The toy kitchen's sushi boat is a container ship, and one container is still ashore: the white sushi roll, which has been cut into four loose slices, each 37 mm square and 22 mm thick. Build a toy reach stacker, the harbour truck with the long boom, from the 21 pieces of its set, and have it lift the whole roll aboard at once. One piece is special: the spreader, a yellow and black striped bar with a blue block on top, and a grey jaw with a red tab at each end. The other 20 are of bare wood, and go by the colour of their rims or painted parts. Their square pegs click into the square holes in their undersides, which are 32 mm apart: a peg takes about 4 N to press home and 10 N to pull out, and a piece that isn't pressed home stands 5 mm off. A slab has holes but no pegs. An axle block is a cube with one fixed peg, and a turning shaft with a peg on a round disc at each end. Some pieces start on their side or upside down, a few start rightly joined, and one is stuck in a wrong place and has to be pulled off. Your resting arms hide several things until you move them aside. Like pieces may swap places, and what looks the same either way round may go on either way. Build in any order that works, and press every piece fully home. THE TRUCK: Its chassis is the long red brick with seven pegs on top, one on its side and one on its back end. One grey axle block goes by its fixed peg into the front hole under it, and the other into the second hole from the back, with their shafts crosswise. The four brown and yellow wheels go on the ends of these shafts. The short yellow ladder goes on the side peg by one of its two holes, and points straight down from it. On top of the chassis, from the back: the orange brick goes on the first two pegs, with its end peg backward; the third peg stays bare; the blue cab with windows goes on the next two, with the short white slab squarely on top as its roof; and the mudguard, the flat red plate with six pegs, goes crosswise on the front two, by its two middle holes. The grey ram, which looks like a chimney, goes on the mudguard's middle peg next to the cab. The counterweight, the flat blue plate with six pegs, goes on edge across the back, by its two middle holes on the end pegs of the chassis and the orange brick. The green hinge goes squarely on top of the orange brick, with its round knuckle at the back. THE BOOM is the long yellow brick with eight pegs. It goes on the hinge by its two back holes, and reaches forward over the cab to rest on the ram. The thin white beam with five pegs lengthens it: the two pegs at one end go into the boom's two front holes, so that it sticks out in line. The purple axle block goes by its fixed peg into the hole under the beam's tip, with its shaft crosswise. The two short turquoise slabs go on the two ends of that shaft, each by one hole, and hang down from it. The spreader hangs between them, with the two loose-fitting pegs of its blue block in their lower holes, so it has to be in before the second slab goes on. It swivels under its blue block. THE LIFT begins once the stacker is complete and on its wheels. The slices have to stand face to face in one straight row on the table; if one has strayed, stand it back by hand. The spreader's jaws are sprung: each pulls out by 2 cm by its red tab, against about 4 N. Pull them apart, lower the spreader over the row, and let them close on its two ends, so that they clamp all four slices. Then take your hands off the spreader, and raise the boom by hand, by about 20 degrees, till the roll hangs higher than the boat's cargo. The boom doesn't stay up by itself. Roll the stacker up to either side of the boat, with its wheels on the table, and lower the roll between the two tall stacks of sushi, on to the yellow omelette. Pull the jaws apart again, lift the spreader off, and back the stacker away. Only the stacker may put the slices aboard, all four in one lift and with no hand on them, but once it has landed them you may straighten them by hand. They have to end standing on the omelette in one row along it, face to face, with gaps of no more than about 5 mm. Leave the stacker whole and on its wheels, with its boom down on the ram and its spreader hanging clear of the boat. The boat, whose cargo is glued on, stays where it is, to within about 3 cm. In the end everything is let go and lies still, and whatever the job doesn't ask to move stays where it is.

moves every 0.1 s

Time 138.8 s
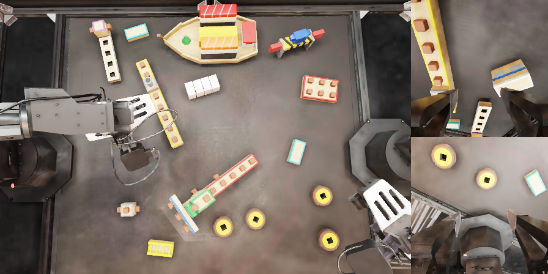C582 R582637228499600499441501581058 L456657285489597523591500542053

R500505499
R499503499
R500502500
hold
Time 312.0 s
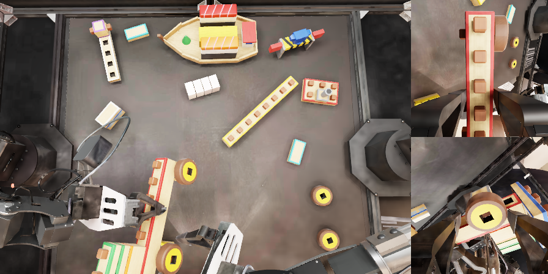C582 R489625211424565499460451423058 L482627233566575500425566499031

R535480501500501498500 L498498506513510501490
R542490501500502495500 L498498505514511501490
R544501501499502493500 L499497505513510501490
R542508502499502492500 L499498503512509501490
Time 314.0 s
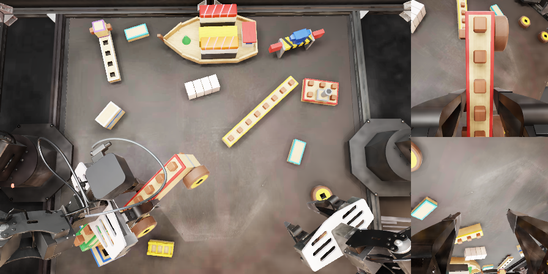C582 R555644226477597506418484445058 L480625239561577519443526578031

R541520509497505488500 L499499501511510502490
R540521510497506488500 L500499501512510502490
R539522510497506489500 L499499501512509503490
R539523510497505489500 L499499501512509503490
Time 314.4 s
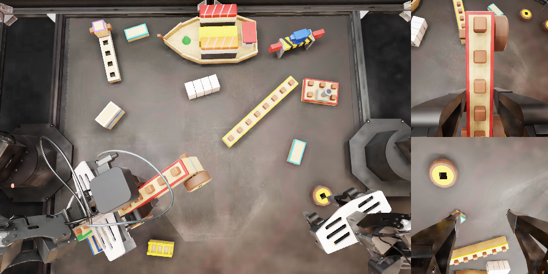C582 R568650230489599503413492451058 L480625240560577522452512587031

R538523509497505490500 L499499501511509503490
R535527508498504491500 L499498501513511504490
R532532508498504491500 L499498502515512505490
R522524505499502494500 L499498501511508503490
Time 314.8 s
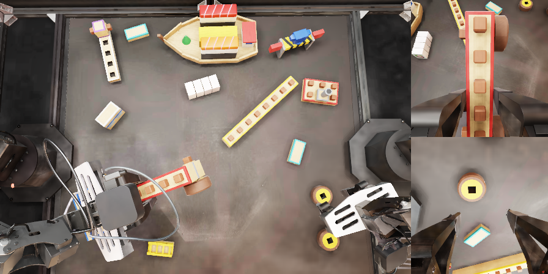C582 R579658232497600500410497456058 L479625241558577527463496593031

R512522503500502496500 L500498501511508503490
R506525501501500497500 L500498501514511505490
R505520501501500497500 L499498502516513506490
R505513501501500497500 L499497502516513506490
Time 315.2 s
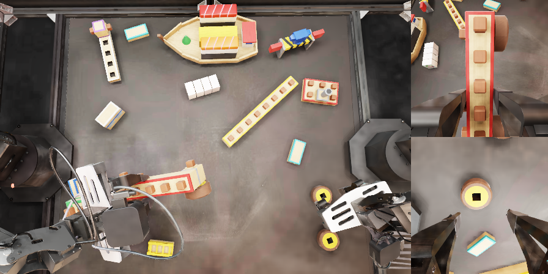C582 R580663233498600499410497456058 L479625242556576531477478595031

R505508502501500497500 L499497503517513506490
R505507502501500497500 L499497503517513507490
R505506502501500497500 L499497503517512507490
R504505501501500497500 L499497503517512507490
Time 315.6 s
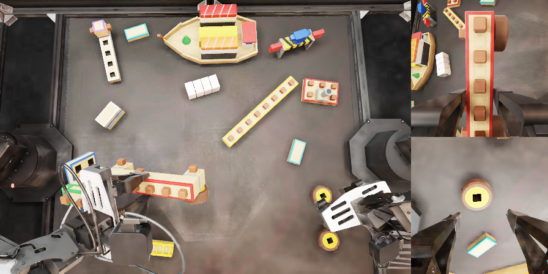C582 R580664233498600499410497456058 L479625243554575538496457590031

R504505501501500497500 L499497503517512507490
R504505501501500497500 L498497503516512507490
R504505502502500497500 L498497503516511508490
R504505501501500497500 L499497503517511508490
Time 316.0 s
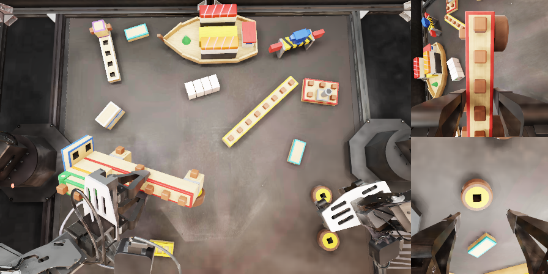C582 R580664233498600499410497456058 L478625245552573544516441579031

R504505502501500497500 L499497503517511508490
R504505501501500497500 L499496503517511508490
R504505502502500497500 L499496503517511508490
R504505502502500497500 L499496504517511509490
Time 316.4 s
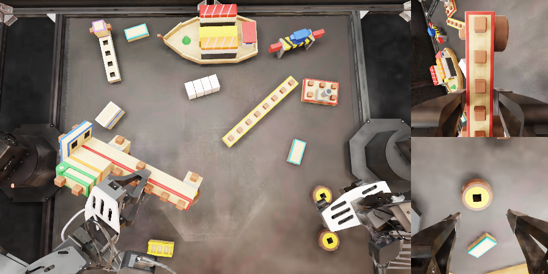C582 R580664233498600499410497457058 L478624246550570551535430562031

R504505502502500497500 L498496504516510509490
R504505501501500497500 L498496504517510509490
R504505501501499497500 L498496504517509509490
R504505501501500497500 L498496504517509510490
